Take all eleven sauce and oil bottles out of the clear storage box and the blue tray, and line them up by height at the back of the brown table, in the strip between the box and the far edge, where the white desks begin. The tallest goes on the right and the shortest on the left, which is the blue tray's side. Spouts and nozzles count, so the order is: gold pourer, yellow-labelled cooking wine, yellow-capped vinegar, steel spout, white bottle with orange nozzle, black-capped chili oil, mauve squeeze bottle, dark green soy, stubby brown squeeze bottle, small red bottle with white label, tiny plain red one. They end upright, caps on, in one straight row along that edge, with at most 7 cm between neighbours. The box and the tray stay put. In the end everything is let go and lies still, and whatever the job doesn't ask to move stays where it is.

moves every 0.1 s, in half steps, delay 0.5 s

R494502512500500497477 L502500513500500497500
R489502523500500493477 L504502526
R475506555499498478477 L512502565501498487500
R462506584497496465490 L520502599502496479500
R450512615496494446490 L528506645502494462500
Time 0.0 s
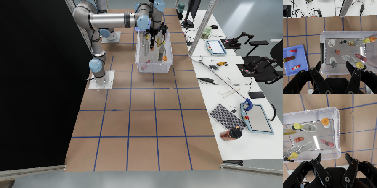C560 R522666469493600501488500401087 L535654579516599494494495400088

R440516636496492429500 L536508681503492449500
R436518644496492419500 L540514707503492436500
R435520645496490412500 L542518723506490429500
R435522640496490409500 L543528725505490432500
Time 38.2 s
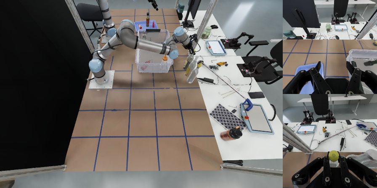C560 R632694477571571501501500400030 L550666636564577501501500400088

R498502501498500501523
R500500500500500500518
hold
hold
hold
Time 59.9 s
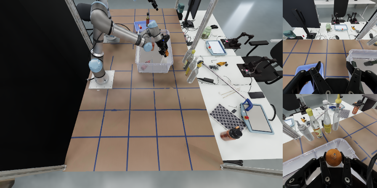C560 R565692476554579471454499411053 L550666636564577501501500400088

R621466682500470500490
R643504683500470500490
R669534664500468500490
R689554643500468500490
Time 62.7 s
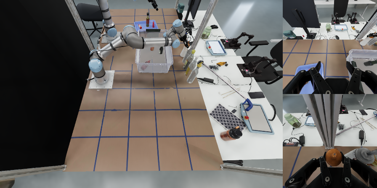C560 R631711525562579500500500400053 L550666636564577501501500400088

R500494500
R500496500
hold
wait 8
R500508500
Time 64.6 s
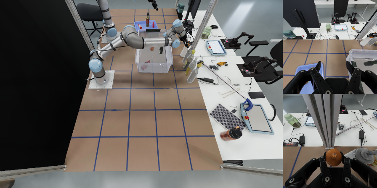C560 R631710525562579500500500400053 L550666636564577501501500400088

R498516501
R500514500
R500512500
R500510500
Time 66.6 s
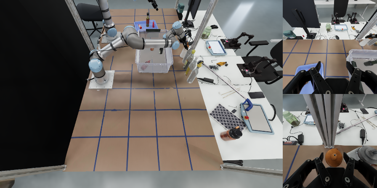C560 R631715525561579500501499400075 L550666636564577501501500400088

hold
hold
R492490499
R483480497
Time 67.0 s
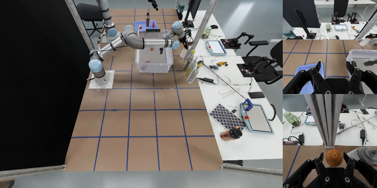C560 R631714525562579501501500400075 L550666636564577501501500400088

R460452499
R440426499
R425392478
R415364460
R414344429
R417330402499500498500
R420328378
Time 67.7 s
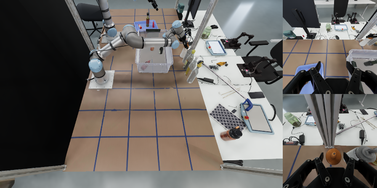C560 R629711525562579501501500400075 L550666636564577501501500400088

R419330363500500497500
R416346346
R412360332499500496500
R413396324
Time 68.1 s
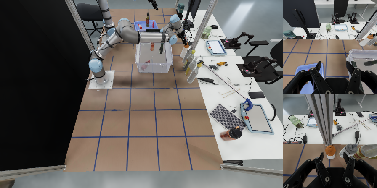C560 R620696521562578500501500400075 L550666636564577501501500400088

R415426320
R438464352
R462492385
R484508426
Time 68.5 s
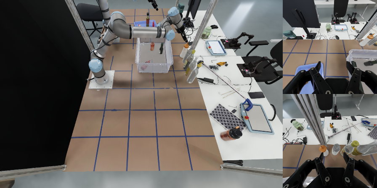C560 R611675505563578500501500400075 L550666636564577501501500400088

R497516455
R503516476
R502512489
R502510496
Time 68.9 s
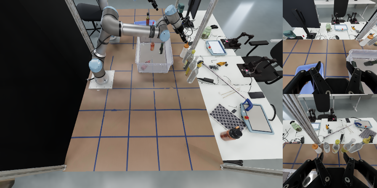C560 R602664484564577500501499400075 L550666636564577501501500400088

R500508500
R500508500
R500508500
R500508500
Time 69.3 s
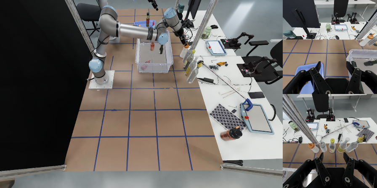C560 R601665477564577500501499400075 L550666636564577501501500400088

R500506500
R501506502
hold
hold
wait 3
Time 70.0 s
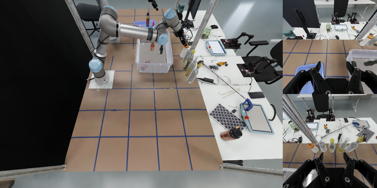C560 R601666477564577500501499400075 L550666636564577501501500400088

R500496500
R500496500
hold
hold
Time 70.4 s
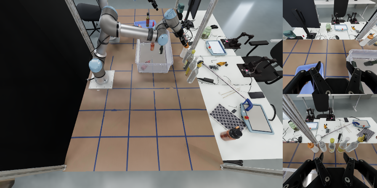C560 R601666477564577500501499400075 L550666636564577501501500400088

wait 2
L493502510500500500481
L484502522500500500481
L462508554500500500481
L441512582
L413522619500500500488
L392528649
L378540669
L369550680
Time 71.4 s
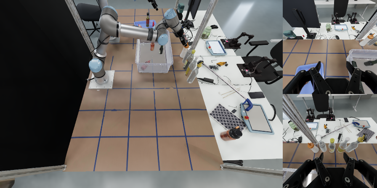C560 R601666477564577500501499400075 L549666637564577501501500400084

L365566683
L365578683
L377594675
L386606668
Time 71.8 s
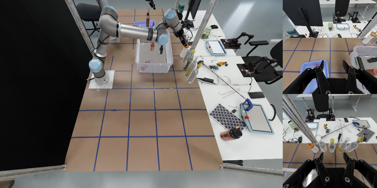C560 R601666477564577500501499400075 L540668650564577500501500400068

L418602635
L445596606
L471572570
L490554541
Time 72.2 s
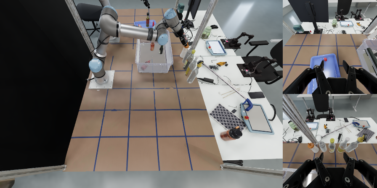C560 R601666477564577500501499400075 L525676672564577500501500400068

L496534522
L500520510
L499510506
L500506503
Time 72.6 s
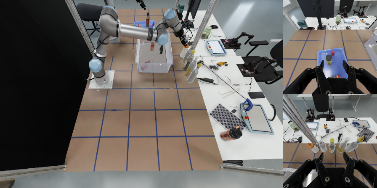C560 R601666477564577500501499400075 L514687689564577500501500400068

hold
hold
hold
hold
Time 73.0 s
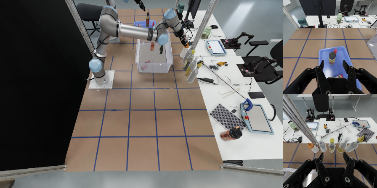C560 R601666477564577500501499400075 L513692693564577500501500400068

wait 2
L507508500
L512516499
L529538499
L543556499
L556570499
L563576499
L558572498
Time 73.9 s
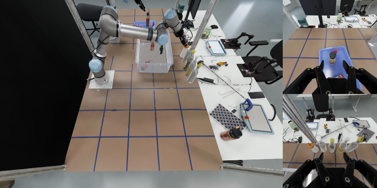C560 R601666477564577500501499400075 L513693694564577500501500400068

L553564499
L543548499
L533536498
L522522499
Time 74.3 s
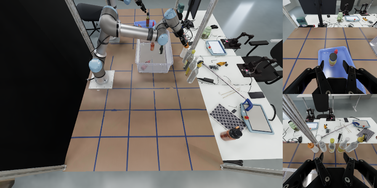C560 R601666477564577500501499400075 L518699694564577500501500400068

L514512500
L507506500
L506502501
hold
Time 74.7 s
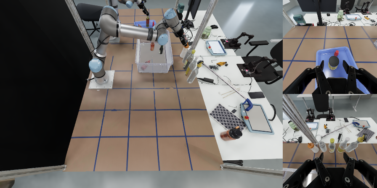C560 R601666477564577500501499400075 L524708694564577500501500400068

hold
hold
hold
hold
